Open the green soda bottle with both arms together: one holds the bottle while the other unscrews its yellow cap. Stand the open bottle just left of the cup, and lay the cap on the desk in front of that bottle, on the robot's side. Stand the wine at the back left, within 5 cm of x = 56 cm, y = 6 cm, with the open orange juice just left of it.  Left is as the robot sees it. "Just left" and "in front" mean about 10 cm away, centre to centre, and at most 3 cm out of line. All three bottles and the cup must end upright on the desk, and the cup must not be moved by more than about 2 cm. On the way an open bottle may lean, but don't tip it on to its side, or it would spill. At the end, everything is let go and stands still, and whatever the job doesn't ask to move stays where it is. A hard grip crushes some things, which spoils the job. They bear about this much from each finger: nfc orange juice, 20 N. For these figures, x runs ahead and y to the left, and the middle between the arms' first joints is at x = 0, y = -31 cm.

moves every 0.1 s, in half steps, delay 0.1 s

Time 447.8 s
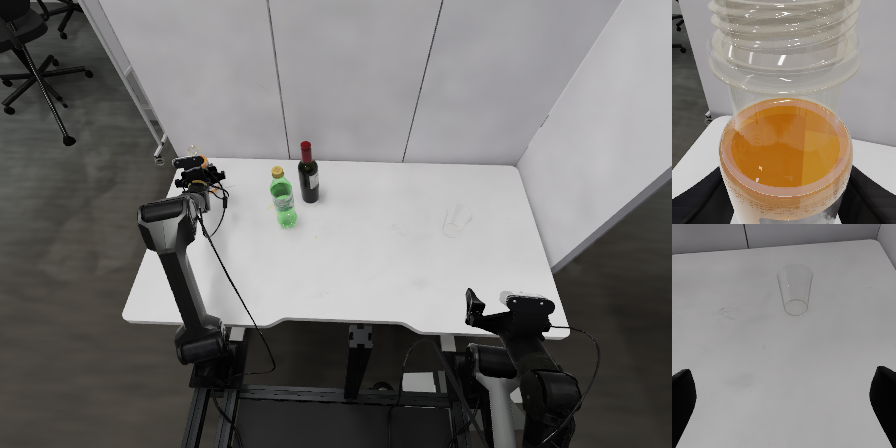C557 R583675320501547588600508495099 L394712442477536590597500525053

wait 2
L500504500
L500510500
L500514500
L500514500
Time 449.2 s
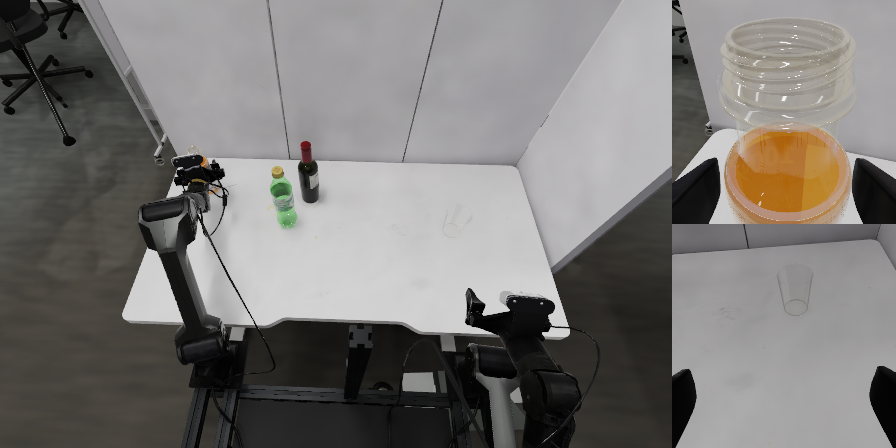C557 R583675320501547588600508495099 L394710443476532592597500525075

L507520472494500498500
L514504449
L519484433
L534468414504504502500
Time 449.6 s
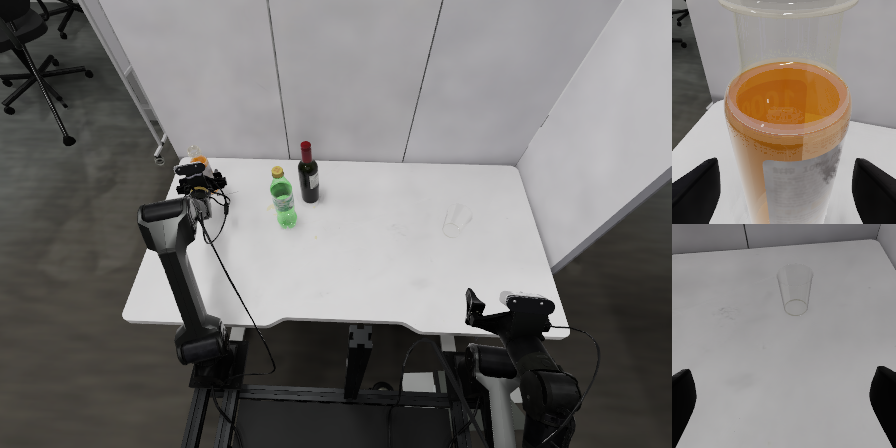C557 R583675320501547588600508495099 L395715437477538590597500525075

L547464404506506502500
L571466400504512502505
L593470403504518502505
L616472408504526502507
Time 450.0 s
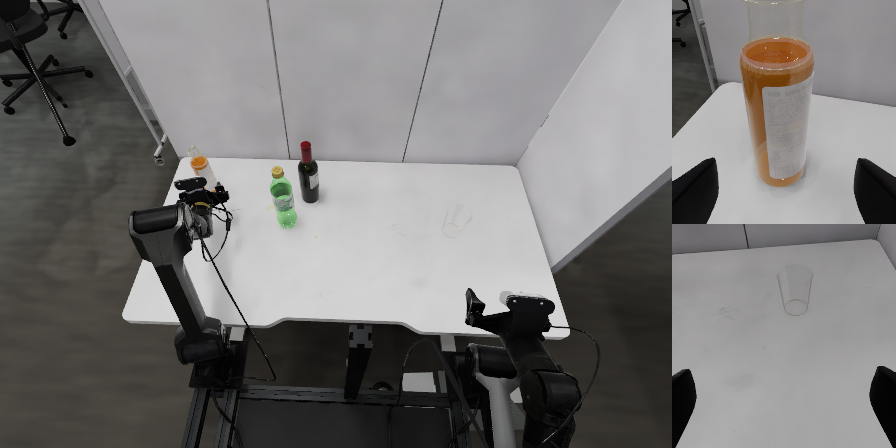C557 R583675320501547588600508495099 L403712420479537590597500523078

L626474412504530502505
L634474413504534500507
L636476413504536500505
L636478411504540500507
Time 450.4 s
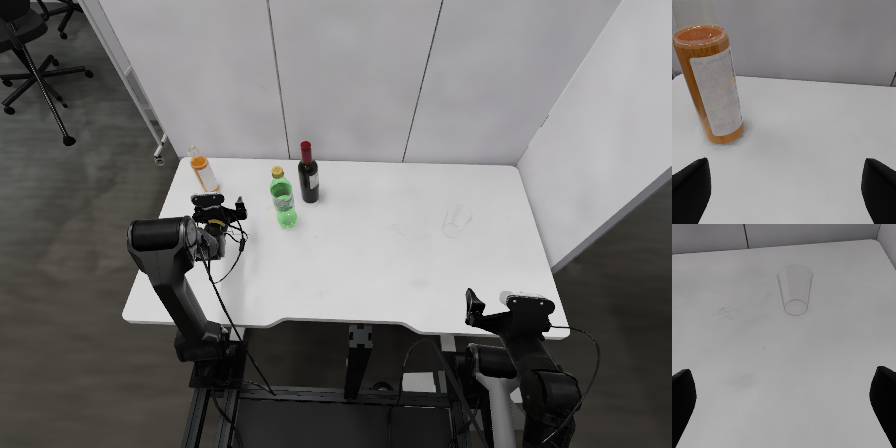C557 R583675320501547588600508495099 L422708405492537593600500508087

L636478411502542502505
L628480418502542502507
L621482424502540502505
L599488443502534500505
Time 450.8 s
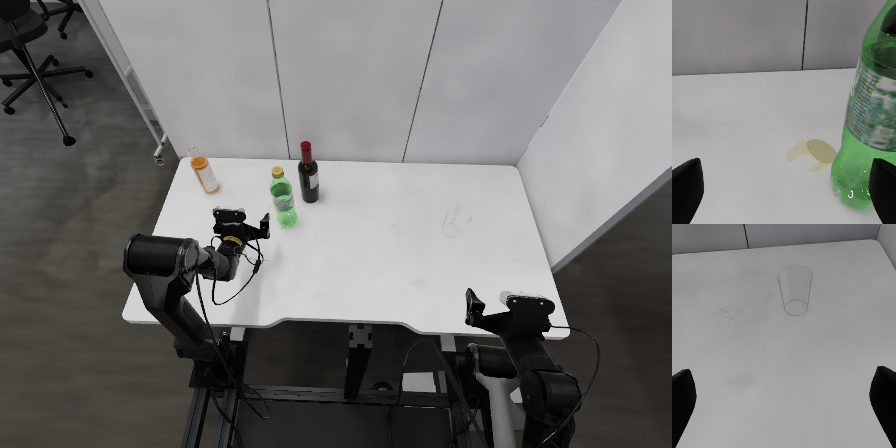C557 R583675320501547588600508495099 L443706391513537592599499486095

L580492462502526500500
L551496488502516500500
L532496502502510500500
L516496509
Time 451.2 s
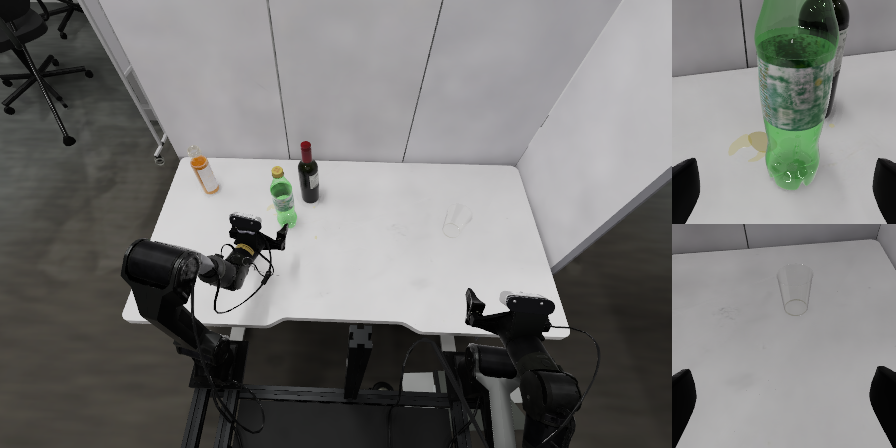C557 R583675320501547588600508495099 L455705385525537589596500473099

L513498511
L510500508
L510500504
L510500502
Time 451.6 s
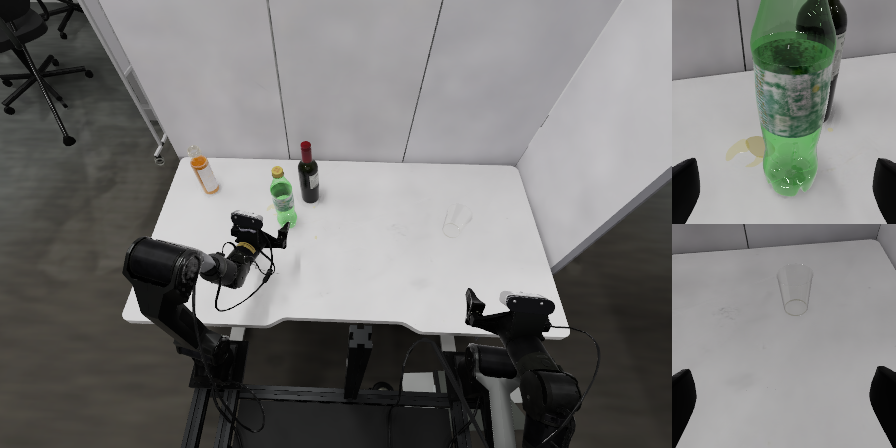C557 R583675320501547588600508495099 L456705387526537589596500472099

L510500502
L508498502
L506498502
L506498502
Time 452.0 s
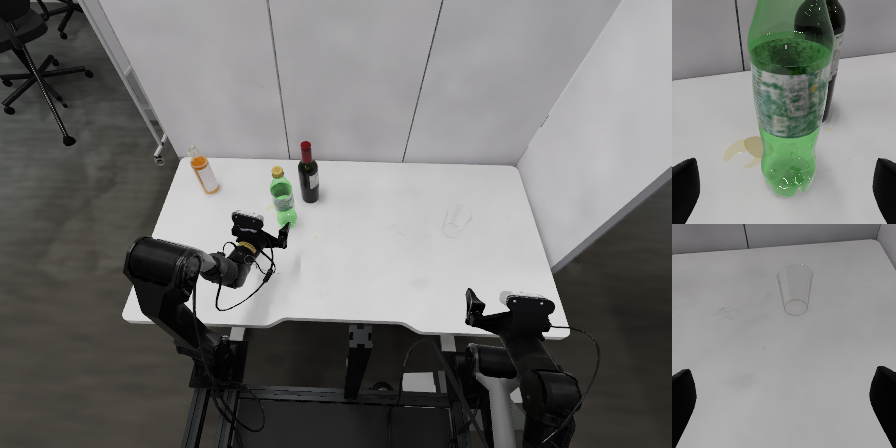C557 R583675320501547588600508495099 L456705387526537589596500472099

L504500500
hold
hold
hold
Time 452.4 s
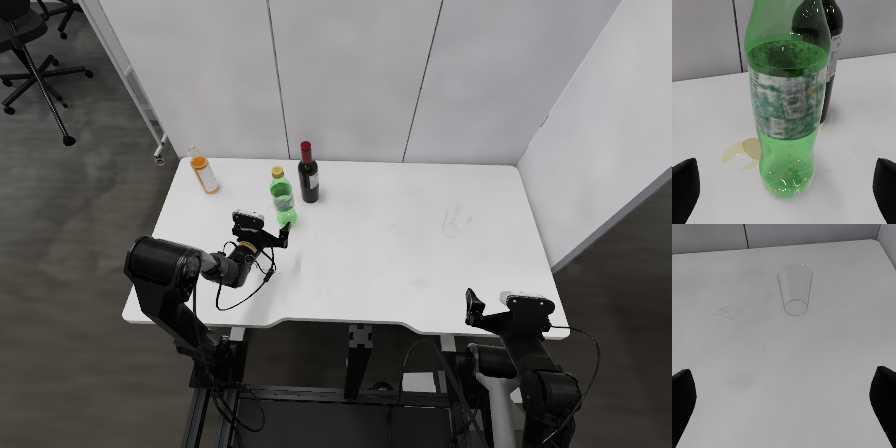C557 R583675320501547588600508495099 L457705387527536589596500471099

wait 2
L502502510
L505504520
L514510543
L519514561
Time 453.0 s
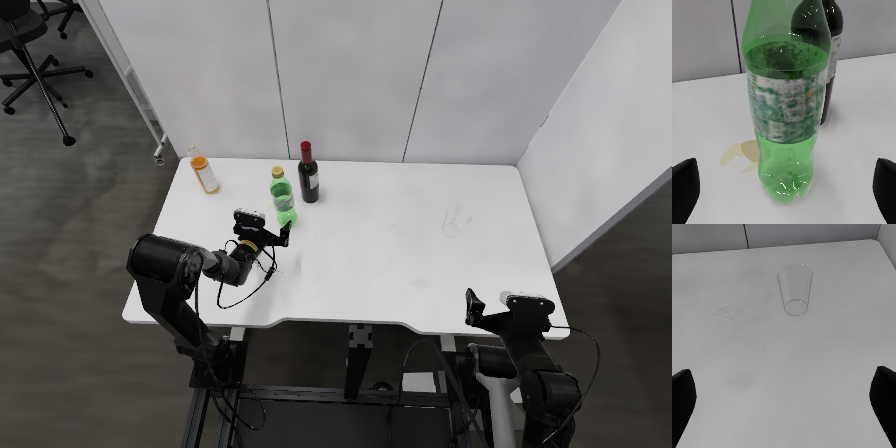C557 R583675320501547588600508495099 L458706390527536589596500471099

L524516577
L526518583
L523518571500500500490
L519516557498500500490
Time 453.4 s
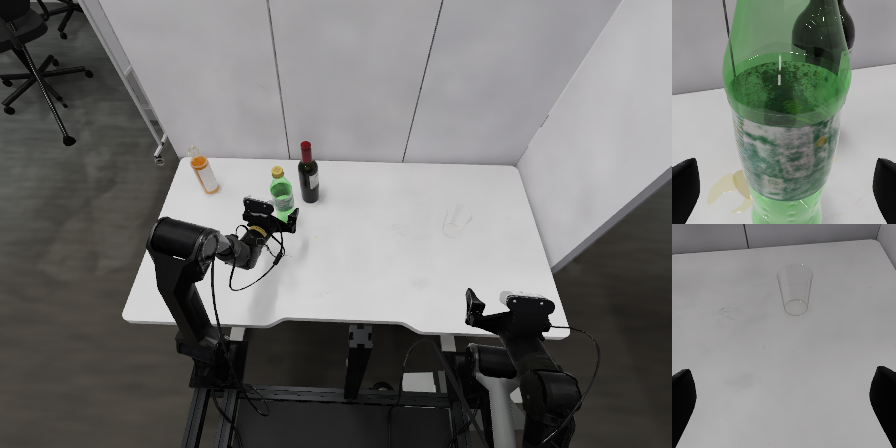C557 R583675320501547588600508495099 L461707402527535590596500471097

L512512537496500500491
L507508524496498500495
L502508510496498502460
L500508502496500502460
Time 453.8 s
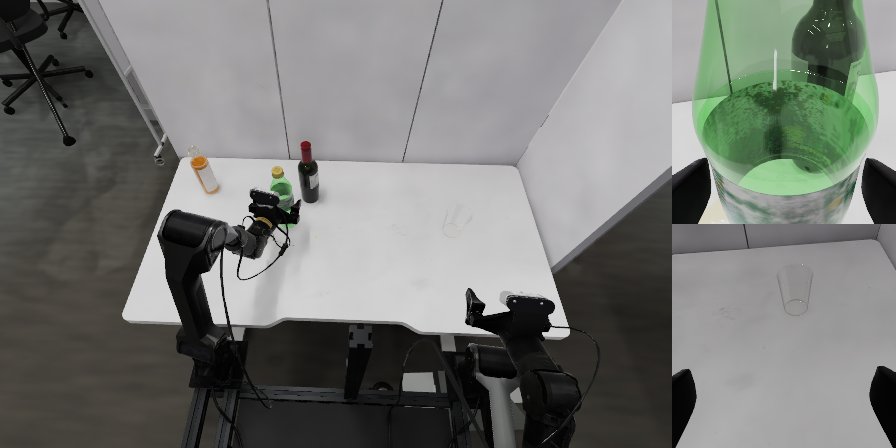C557 R583675320501547588600508495099 L464709408528534590596500471079

L498506500496500502468
L498506500496498500482
L496508500496498500484
L496508500496498500485
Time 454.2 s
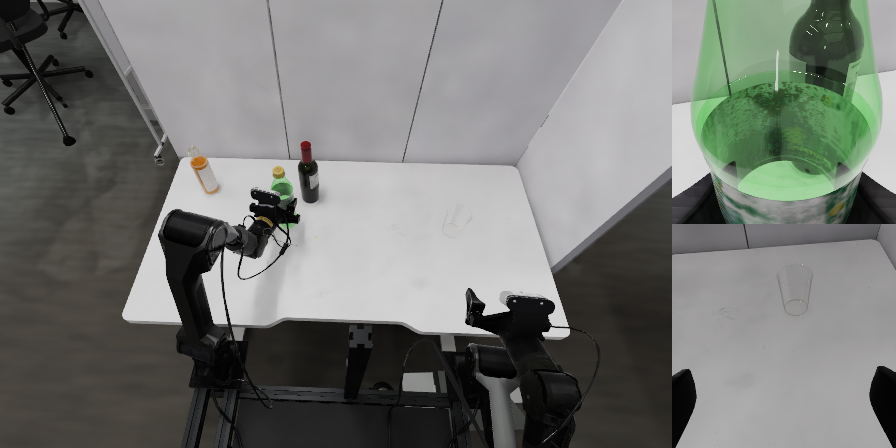C557 R583675320501547588600508495099 L464709409528534590596500470055

L498506500496498500485
L498506498
L498500498
L498492498
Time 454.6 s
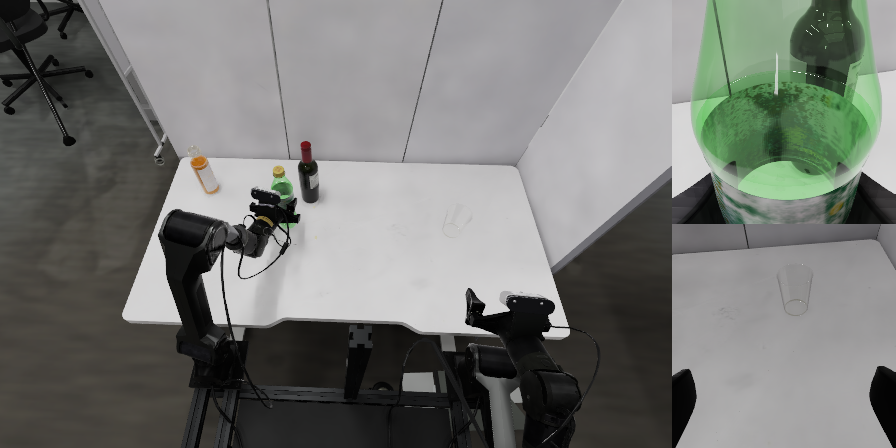C557 R583675320501547588600508495099 L464709409527534590596500471054

L498476496
L498460496
L498454498
L500448502
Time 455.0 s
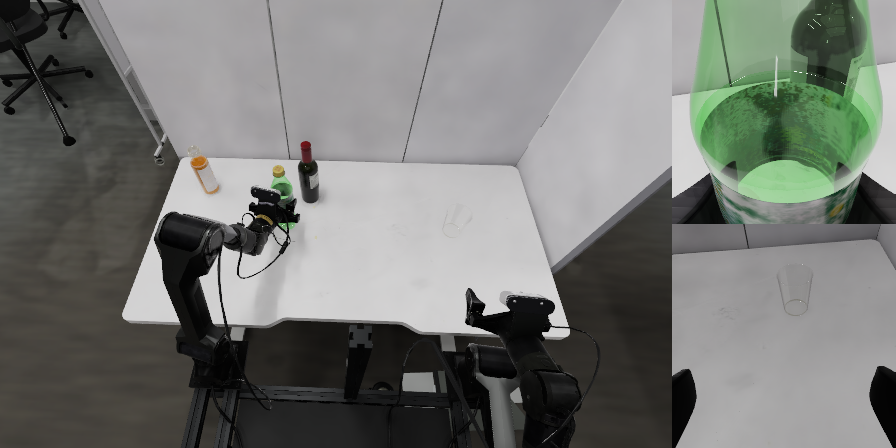C557 R583675320501547588600508495099 L464709408527540588596500471054

L500448506510500498490
L502450510514500495490
L503450512516500495490
L503450514518500495490
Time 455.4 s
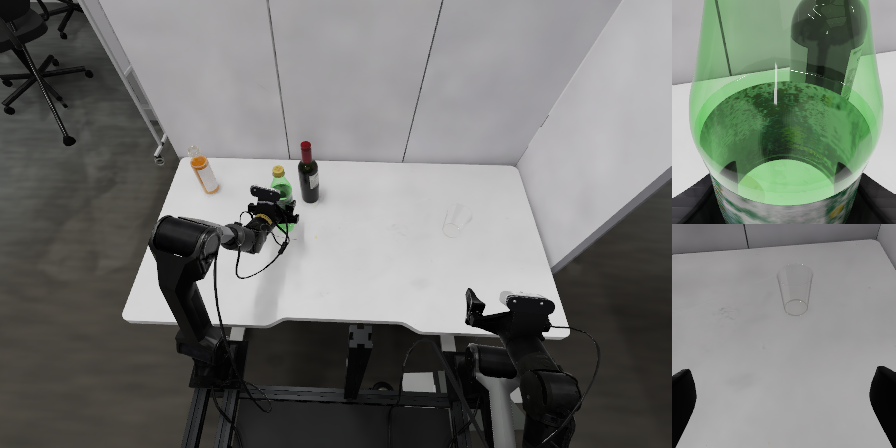C557 R583675320501547588600508495099 L463709407526544586596500471054

L503450514518500495490
L503448514518500495490
L503452514516500495490
L503458512516500495490
L502468510512500497490
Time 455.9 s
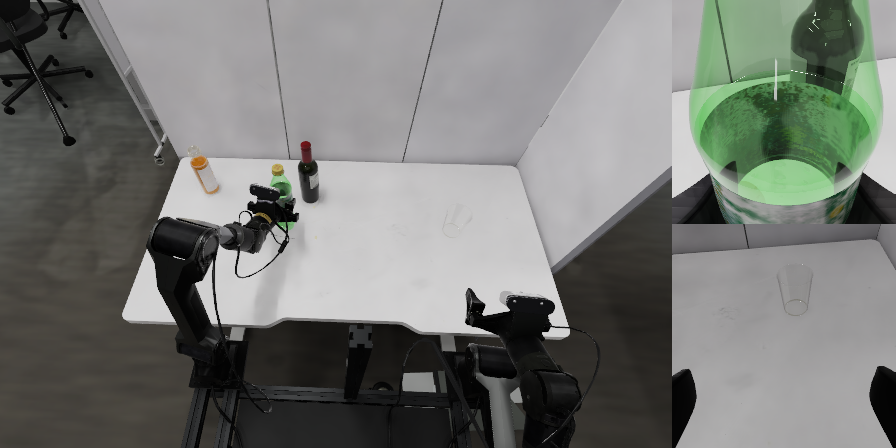C557 R583675320501547588600508495099 L463706407526541587596500471054

L500480508508500498490
L500490506
hold
hold
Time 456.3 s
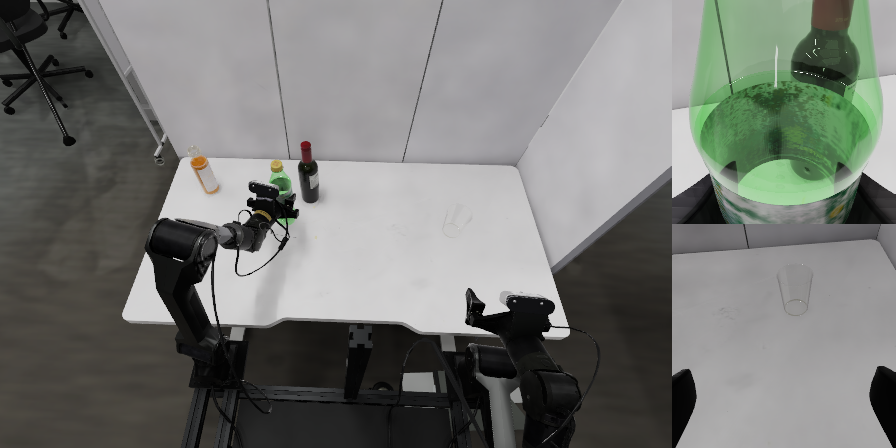C557 R583675320501547588600508495099 L464703408527537589596500471054

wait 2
R498490504498502506500 L510502500502502502490
R498482510494502510500 L520502499502504504490
R493460526489504523494 L542502500506508506490
R490442543484508533494 L564504499508514510490
R481426567478512547490 L590506500511518514490
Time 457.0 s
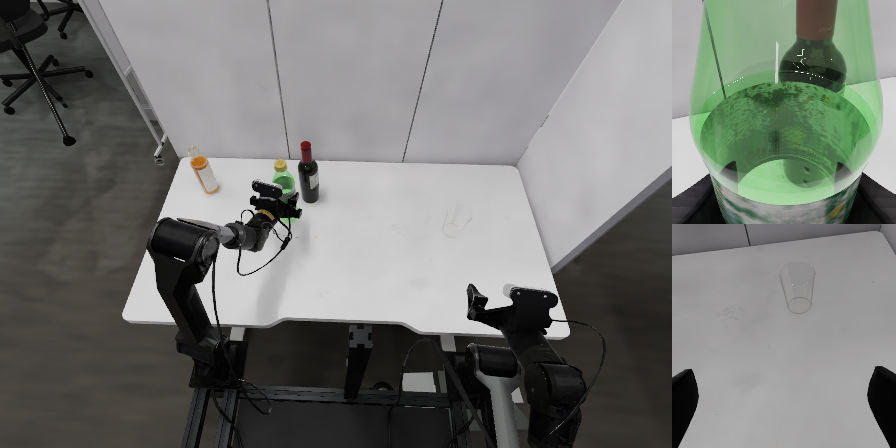C557 R583671322499551586599515493095 L467702409529535589595503468054

R476416587473516555492 L606508499513522515490
R478428591471516553489 L622508498517524517490
R474450577478516539492 L584508498513516511490
R464458586476516537500 L590508498513516513490
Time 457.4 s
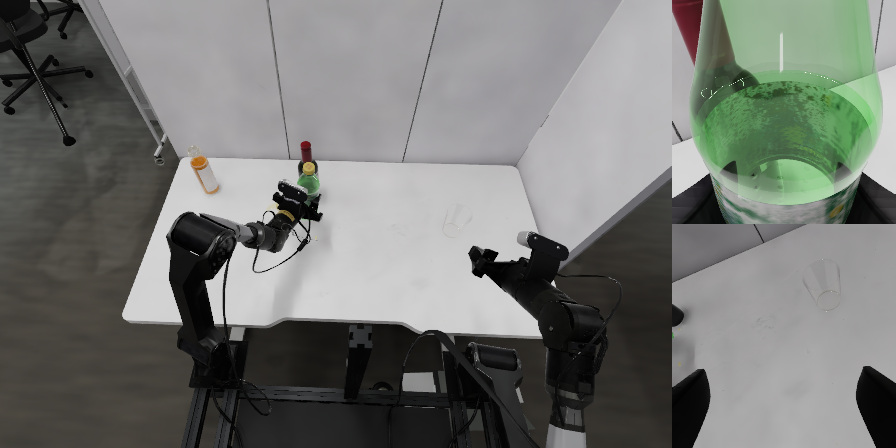C557 R579659335489562578590539482081 L485702409539530587589514456054

R453464608472524537493 L602508501515516513490
R448464635470532537494 L626508500519520515490
R438484637470530535491 L638506497523522517490
R428498634469528531494 L638506495523522517490
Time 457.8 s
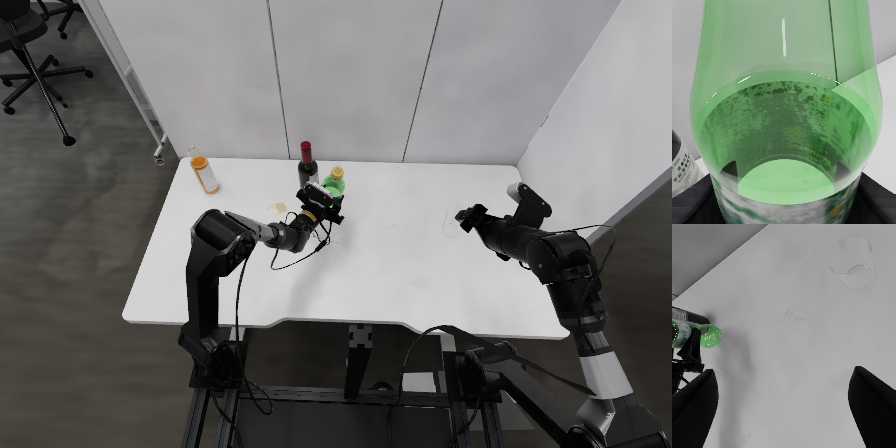C557 R570654354483573566575553461071 L505702409548524585581526447054

R418516626469526529492 L630506498523520515490
R412528620469526526494 L624504498523518513490
R409548608469526522492 L606504497518514509490
R409550596473526519495 L590504496516512509490
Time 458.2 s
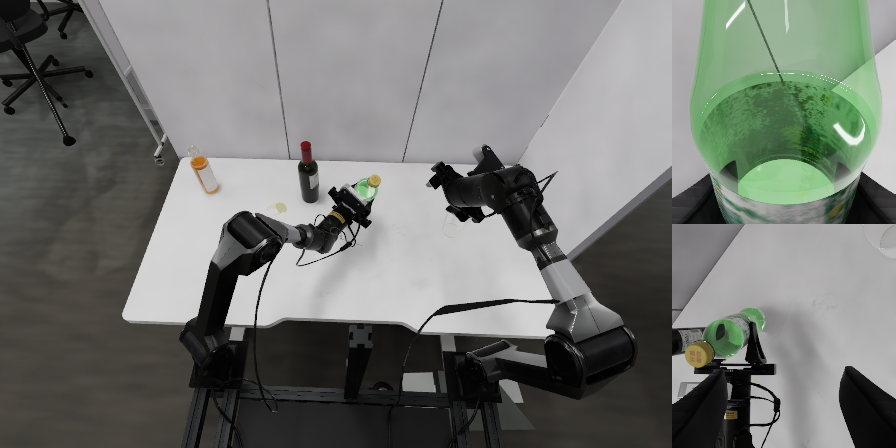C557 R557658373480581555562554443062 L524703409556517581572539443054

R422550578477522515495 L562504497510508506490
R433548565481520511500 L544504498506506504490
R454536544486514507500 L524506497
R467526530488510505500 L512508497
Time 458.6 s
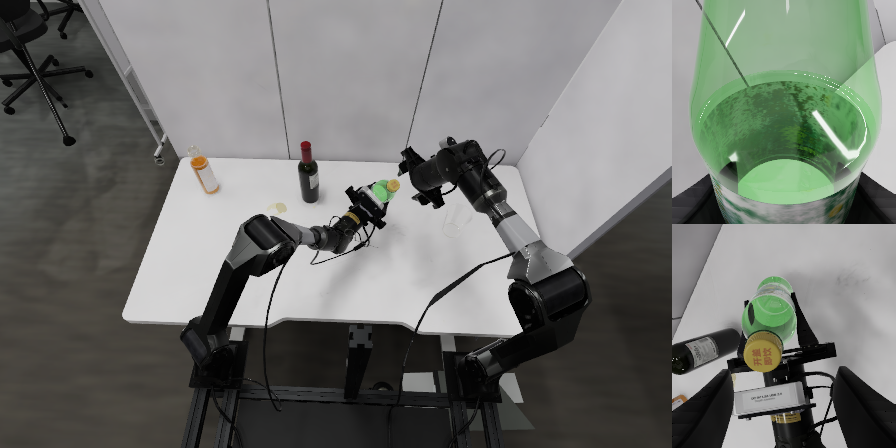C557 R543667386479586546550550430056 L534703410559513579568545442054

R487514515494506500500 L508508496
R496506506 L508508496
L506506496
L506506494
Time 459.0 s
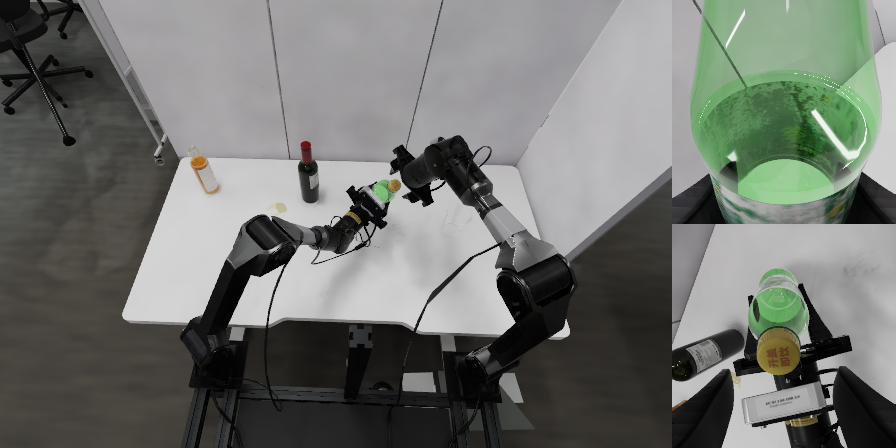C557 R540669388479587545547549426056 L534703410559513579568545442054

L506506494
L504506496
L502504498
hold
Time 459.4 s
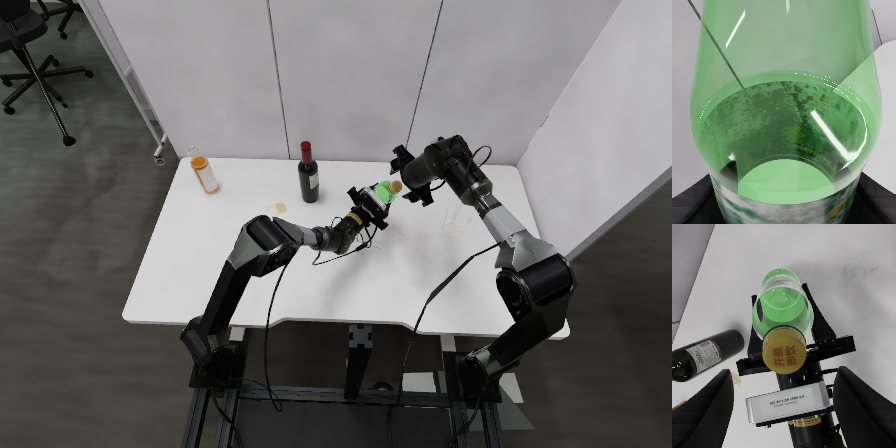C557 R540669388480587544547548426056 L535703409560514579567545441054

hold
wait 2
R498506504
R496514508
R495526516500500502492
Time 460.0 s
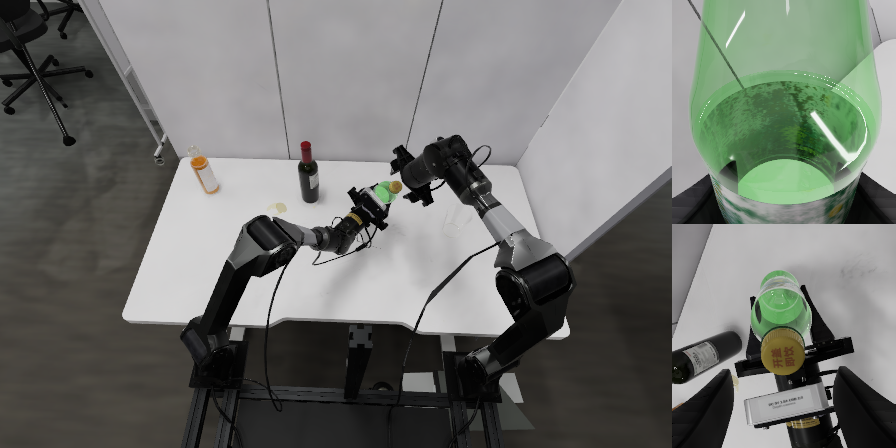C557 R541670388481588544547548426056 L535704409560514579567545441054

R493538522502500502492
R493540524502500502492
R491538520
R495528516
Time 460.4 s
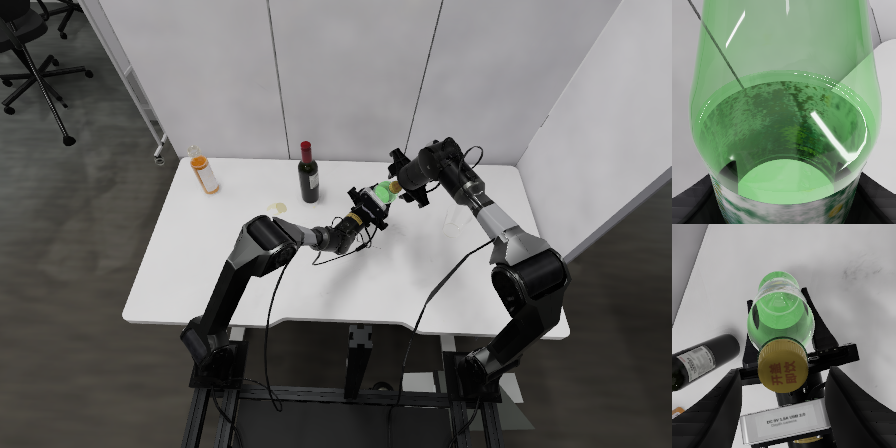C557 R539675391481588544547547426045 L535704409560514579567545441054

R497520512
R498512508502500502467
R500508506502500502467
R500506504502500502481
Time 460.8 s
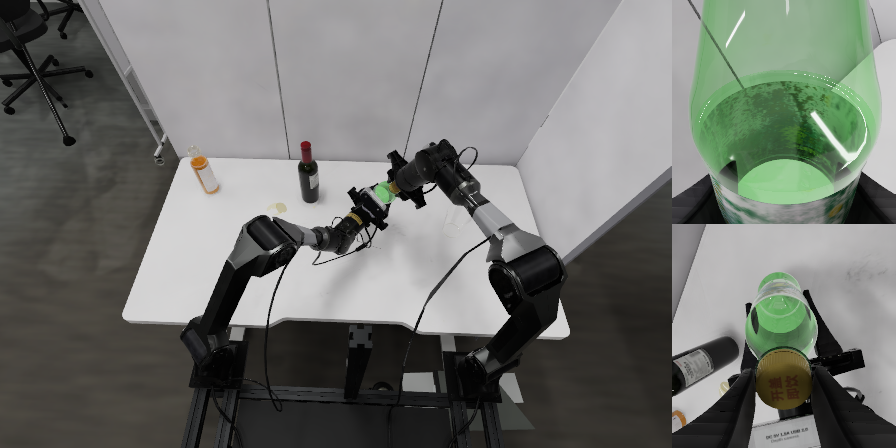C557 R539677392480588544547548426029 L535704409560514579567545441054

R500504504502500502483
R500504504502500502483
R500504504502500502483
R500502504506486494490
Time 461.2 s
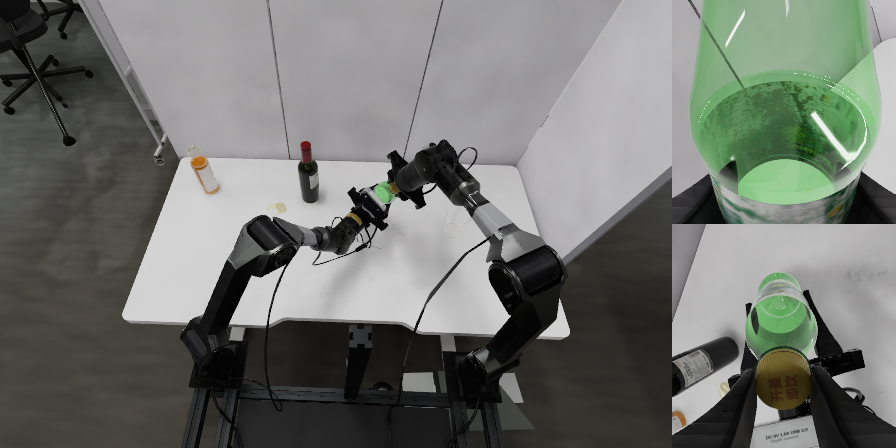C557 R539678392480588544547548426029 L535704409560514579567545441054

R500500504507472486490 L500496500
R502498502516438467490 L500494500
R502498502522408451490 L500494500
R502496500527386439490 L502496500
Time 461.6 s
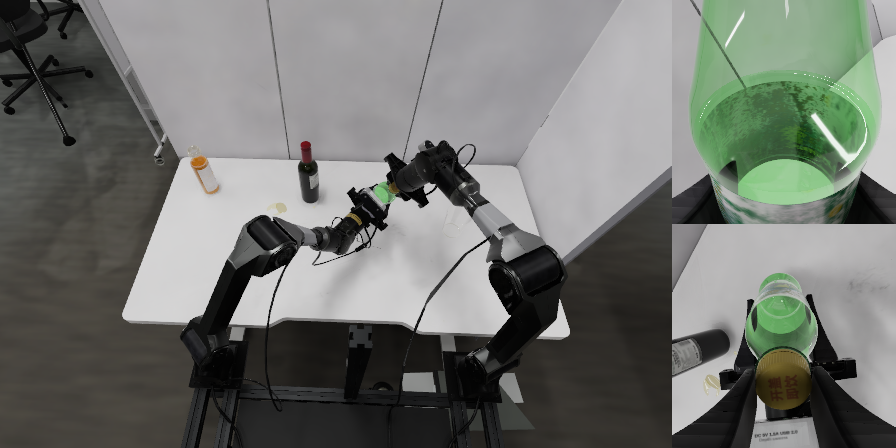C557 R539678393480588544565545439029 L535705409559515579567545441054

R502494500531378432490 L502494498
R502492498531376430490 L502494498
R504492496531374428490 L502496498
R504488496531374428490 L502496498
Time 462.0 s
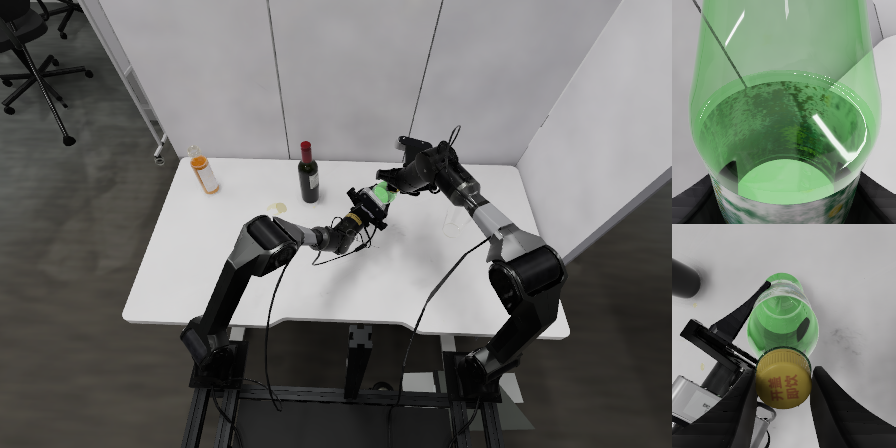C557 R539678393480588544598521502029 L534705409559515579568544441054

R504486494531374428490 L502496498
R504484492531374430490 L502496498
R504484492531374430490 L502496498
R504486492531374430490 L502496498
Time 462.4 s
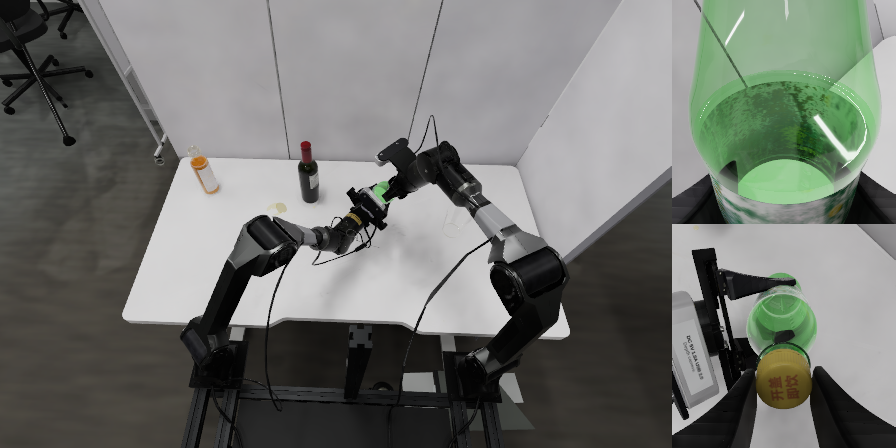C557 R540677393481588544572482567029 L534705410559515579568544441054

R502484492531374430490 L502496498
R502482490529378433490
R502482490529382437490
R502482492524408451490
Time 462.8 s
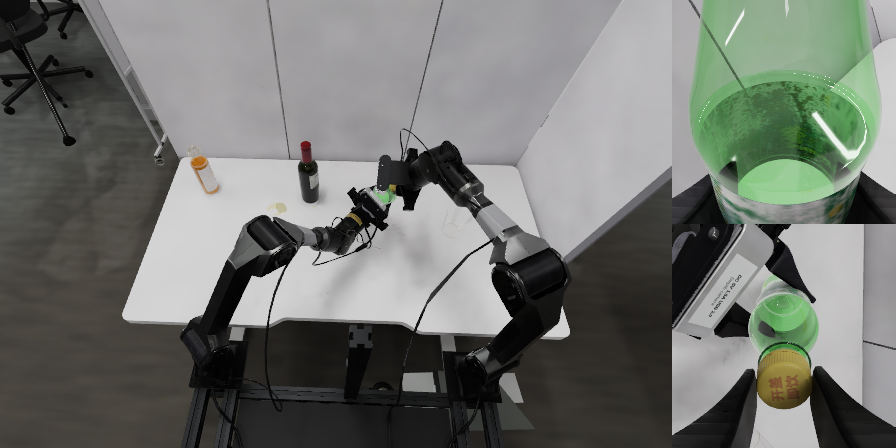C557 R540676392482588544501455589029 L535704409560514579567545441054

R500484492518430463490 L496502502
R498486492509462482490 L496504504
R498488492504482492490 L496504504
R498488492 L496504502
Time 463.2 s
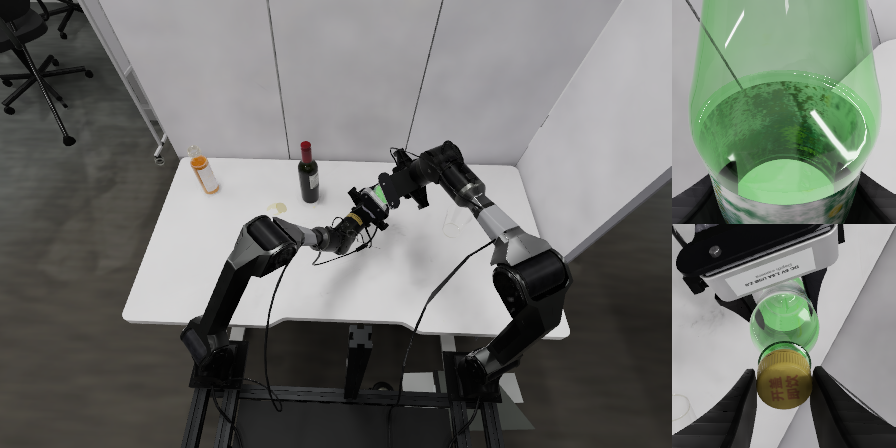C557 R540675392482588545459452578029 L535703409560514579567545441054

R496488492 L496504502
R498488492 L496504502
R498488494 L498504502
R498488494 L498504502
R498490494 L498504502
R498494496 L498504502
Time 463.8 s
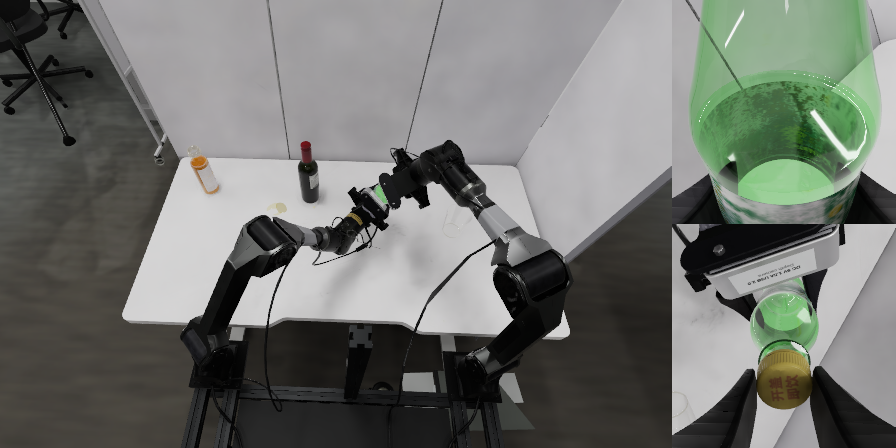C557 R540674392482588545458452577029 L535703409560514579567545441054

R498496498 L498502502
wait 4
R502498500
R502496498
R510492490498502500490 L500502500498500500490
R517492483496502500490 L500502500494500498490
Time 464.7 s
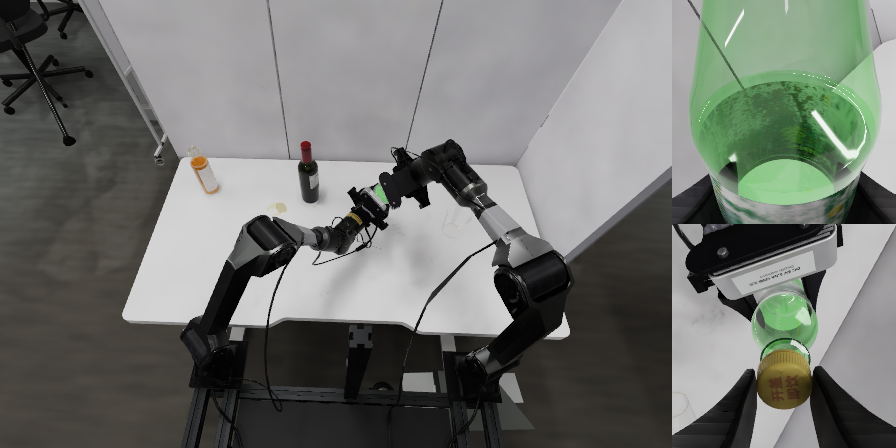C557 R540673391481588545458452577029 L535703409560514579567545441054

R537502470488506497490 L500502500488500497490
R554514459480508493490 L500502500482500493490
R572546451469512489490 L502496500475500489490
R580574446463514488490 L502492500471502485490
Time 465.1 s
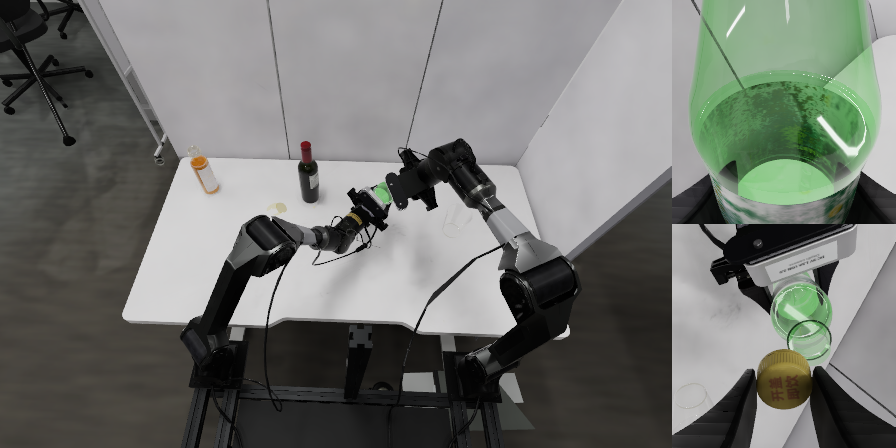C557 R545672386484590540460457581029 L535705409560518578568539438054

R572606451461514488490 L502490502467502484490
R562626457463514488490 L502490500465502484490
R548640466465514490490 L504492498465504484490
R539652476470512491490 L504492498467504486490
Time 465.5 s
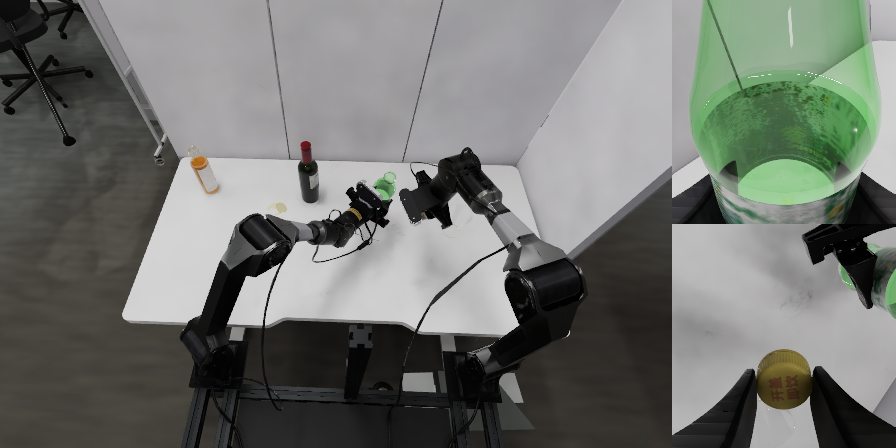C557 R556687378492597522464476590029 L535705409561527574572521434054

R535658482472512491490 L504492498471504487490
R533660484474512491490 L504492498475502489490
R529650487478512493490 L504492496484502493490
R527642489482510493490 L506492496488502495490
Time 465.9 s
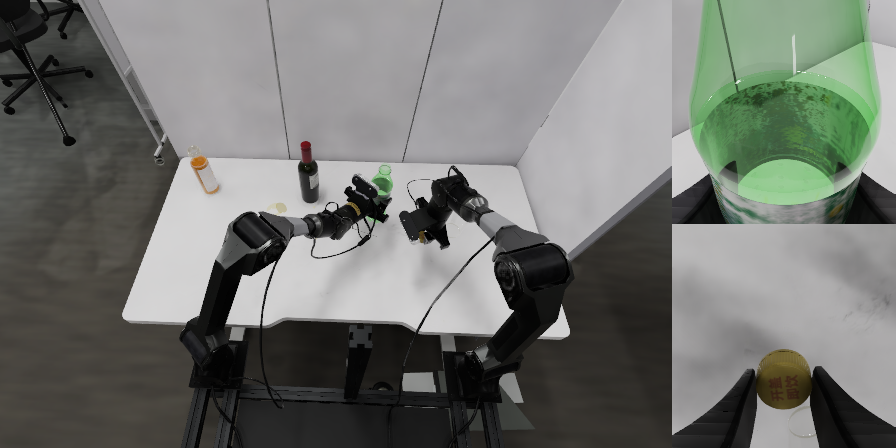C557 R561710374497600507468493594029 L534705409563535570573504432054

R522620491488508495490 L504492498494502498490
R518604493492506496490 L504492500
R514576495496504496490 L502490500
R512560495 L502490500
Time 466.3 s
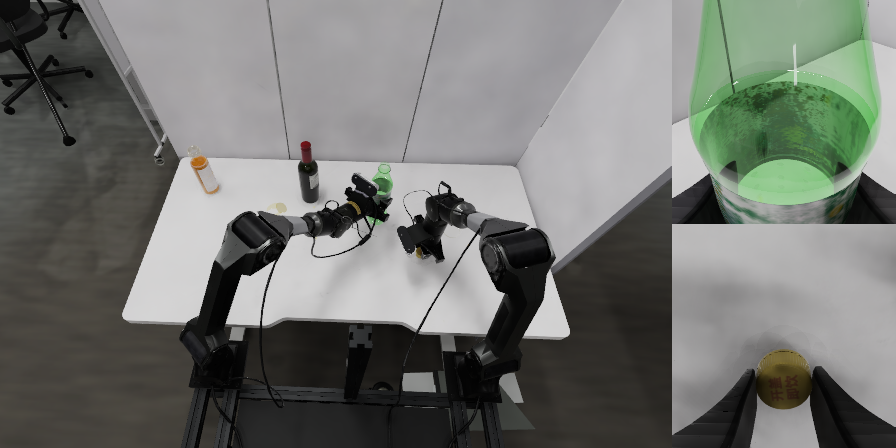C557 R563728373499600500471499596029 L535705409563537568573500432054

R512540495 L502490500
R512532495 L502494500
R512524493498502498525
R512520491496502498525
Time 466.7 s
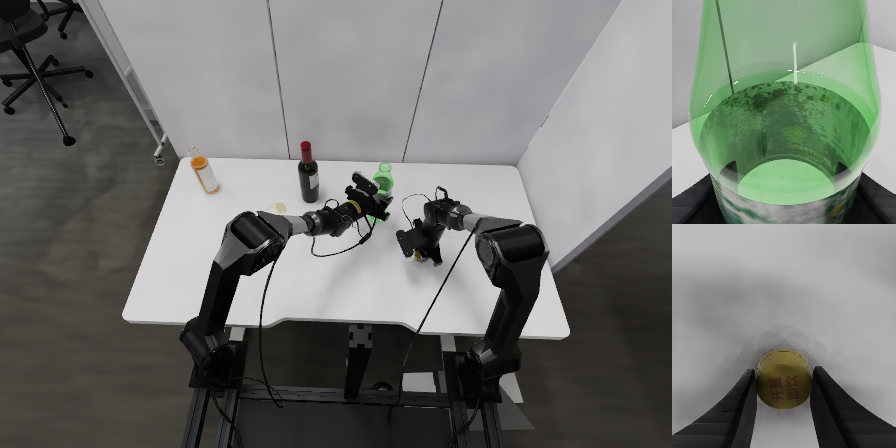C557 R563732373499600501471499596032 L535704409564536568573500431054

R512518491496502496518
R512518491
R510518492
R510514492
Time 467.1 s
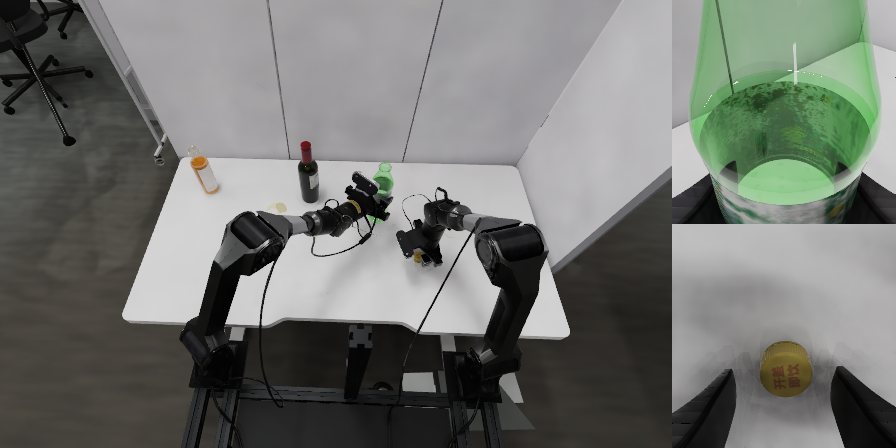C557 R563733373499600500472499596053 L535704409564536568573500431054

R506508496
R504504498
hold
hold
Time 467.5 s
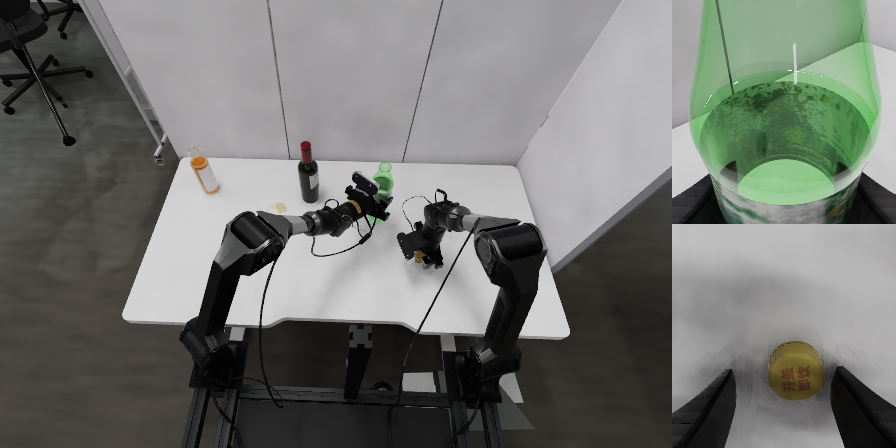C557 R564734372500600499472501596053 L535704409564536568573500431054

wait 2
R500490500
R500480500
R506462496502506502500 L506500498500502500490
R512444491506510502500 L514500495
R525430479510524504500 L534500490500506500490
R534426462512534505500 L549502484500510500490
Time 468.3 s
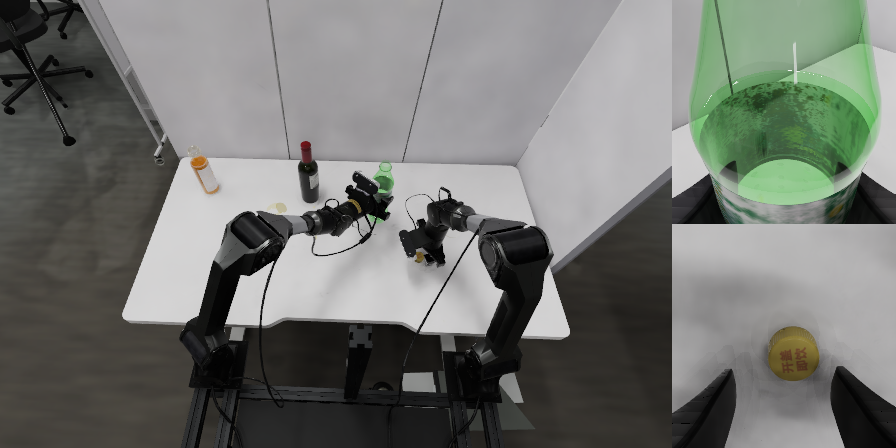C557 R565729372500600502475498597053 L536703409564536568573500431054

R549432446516548507507 L575508474500514500490
R559440439520556509507 L589516468498516502490
R565446437524564509507 L600520463496518502490
R565448441528566509500 L606520461496518504490
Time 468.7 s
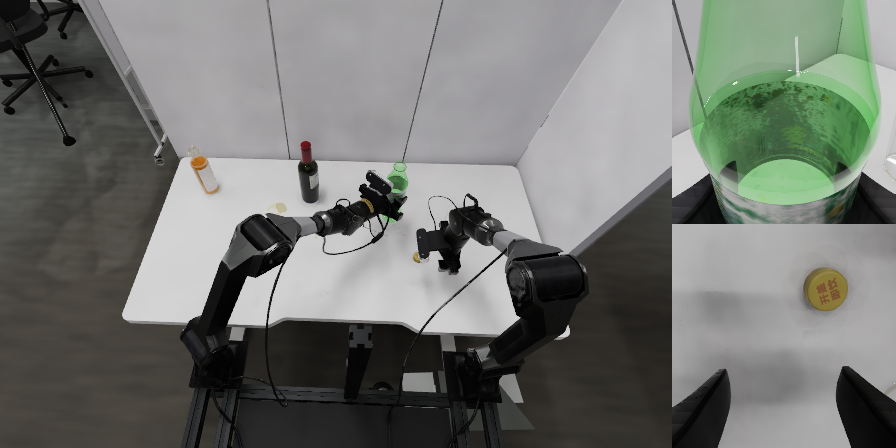C557 R574719363499599511502489599060 L547701407569534564568500427054

R565446445530564509505 L596522465498516502490
R565446445530564509500 L587522468498514502490
R558452451526556509505 L567524475498512502490
R552458457524550507500 L551526482498510504490
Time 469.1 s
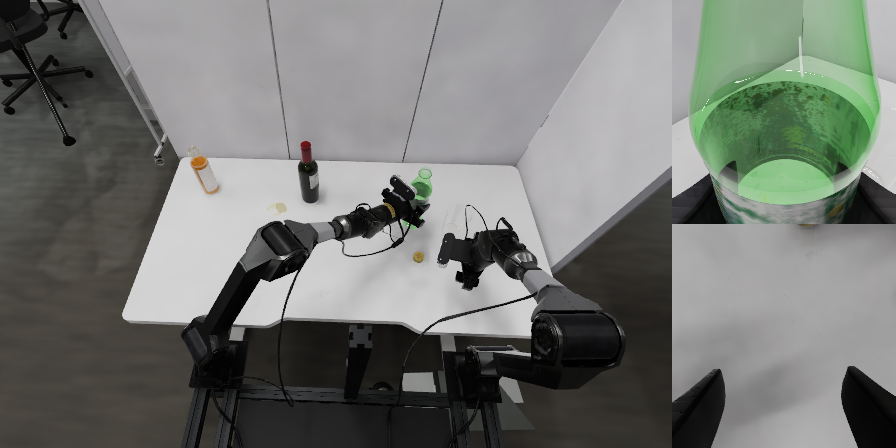C557 R585712353502597525538476589067 L562703402574534558561500421054

R537468470518536505500 L531526486498506504490
R525476477512526503500 L518524491
R513486487506514502500 L510522494
R506490492504506502500 L508518494
